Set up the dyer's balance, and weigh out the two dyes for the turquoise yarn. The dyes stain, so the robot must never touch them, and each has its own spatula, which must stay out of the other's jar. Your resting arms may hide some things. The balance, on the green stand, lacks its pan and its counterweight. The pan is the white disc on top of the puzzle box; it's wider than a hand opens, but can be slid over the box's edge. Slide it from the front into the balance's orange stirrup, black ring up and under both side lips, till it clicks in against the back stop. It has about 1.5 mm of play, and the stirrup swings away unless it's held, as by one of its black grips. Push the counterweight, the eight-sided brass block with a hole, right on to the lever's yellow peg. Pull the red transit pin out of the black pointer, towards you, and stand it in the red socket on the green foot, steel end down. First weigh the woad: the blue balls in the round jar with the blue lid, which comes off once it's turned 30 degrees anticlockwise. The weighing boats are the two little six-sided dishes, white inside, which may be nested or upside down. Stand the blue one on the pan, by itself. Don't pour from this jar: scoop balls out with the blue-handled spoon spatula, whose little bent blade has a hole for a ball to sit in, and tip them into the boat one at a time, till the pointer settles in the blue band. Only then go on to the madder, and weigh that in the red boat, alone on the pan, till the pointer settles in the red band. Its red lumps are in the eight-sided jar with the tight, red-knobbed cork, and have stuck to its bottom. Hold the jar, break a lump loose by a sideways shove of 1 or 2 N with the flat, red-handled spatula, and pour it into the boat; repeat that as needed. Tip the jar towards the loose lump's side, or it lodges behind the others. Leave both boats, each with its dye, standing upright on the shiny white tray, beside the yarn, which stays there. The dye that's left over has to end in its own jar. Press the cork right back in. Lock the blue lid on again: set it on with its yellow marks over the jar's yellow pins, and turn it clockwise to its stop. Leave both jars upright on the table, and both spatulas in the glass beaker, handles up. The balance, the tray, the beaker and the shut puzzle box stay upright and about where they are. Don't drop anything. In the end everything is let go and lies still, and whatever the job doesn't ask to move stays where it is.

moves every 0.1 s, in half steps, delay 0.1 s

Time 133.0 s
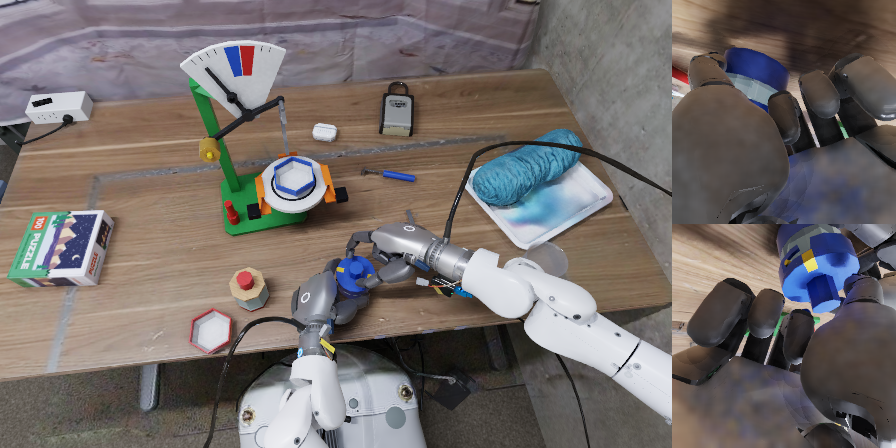C560 R511677327446583486528502404047e618616241 L509693325552574542438499578062e438646205

R494504499500500500460
R496500499500500500460
R498498502500500500480
R498498502500500500480
R498498502502500500480
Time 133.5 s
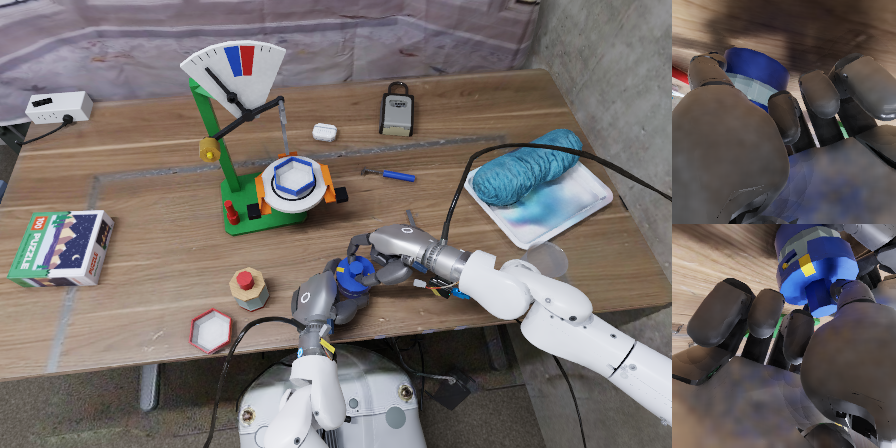C560 R510678327446583486528502404023e617617241 L509693325552574542438499578062e438646205

hold
hold
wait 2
R500498502500496500490
R500498502500490500490
R500498502500480500490
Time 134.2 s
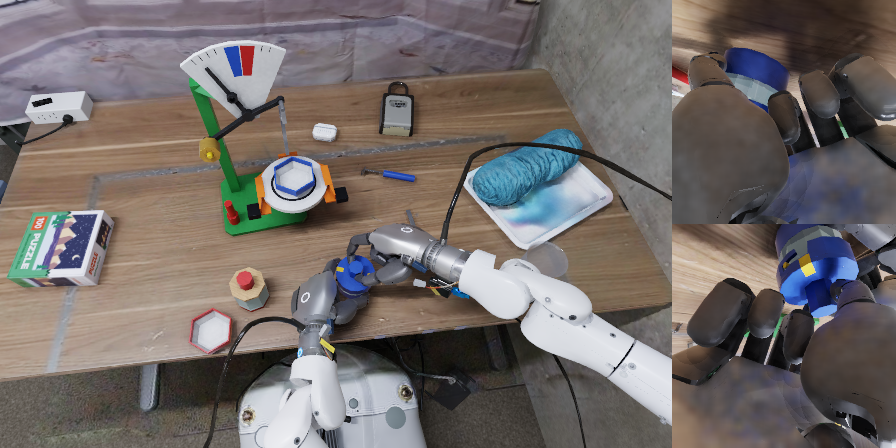C560 R510678327446583485530502405023e617617242 L509693325552574542438499578062e438646205

R500498502500472500490
R500498502500468500490
R499498504500466500490
R499498506500468500490
R499498506500472500490
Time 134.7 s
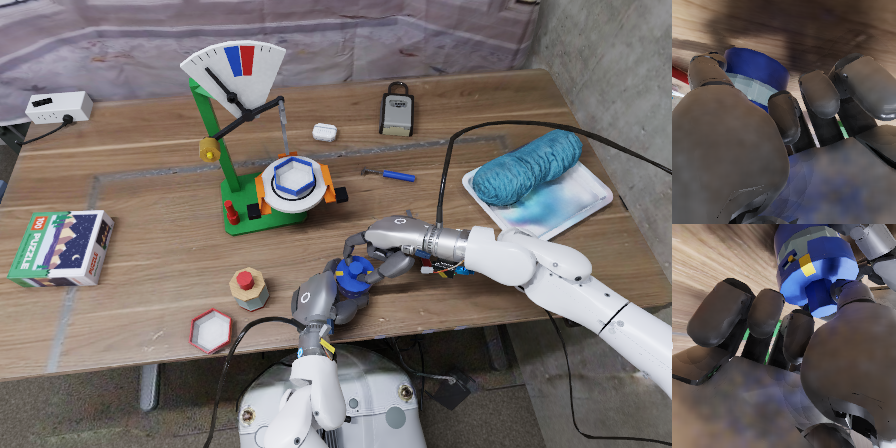C560 R510678327452583472553502415023e614618252 L509693325552574542438499578062e438646205

R499498506500474500490
R499498504500476500490
R497500504500478500490
R498500502500478500490
R498500502500484500490
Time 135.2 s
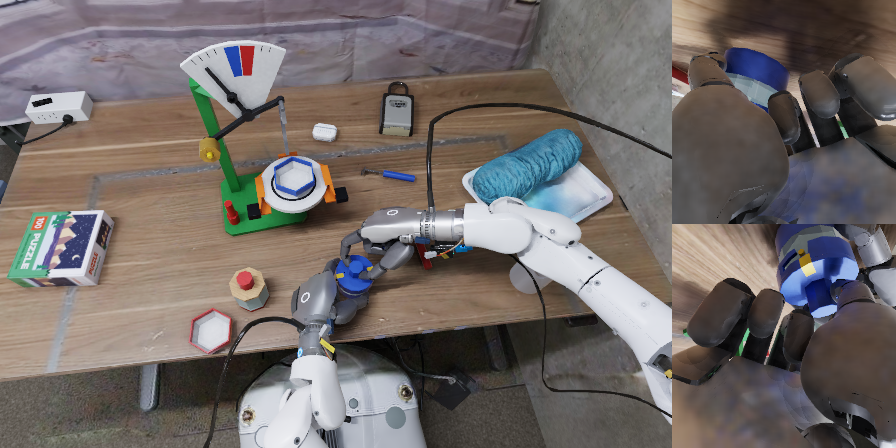C560 R510678328459583462569502428023e608620264 L508693325552574542438499578062e438646205

R500500502500490500490
hold
hold
hold
hold
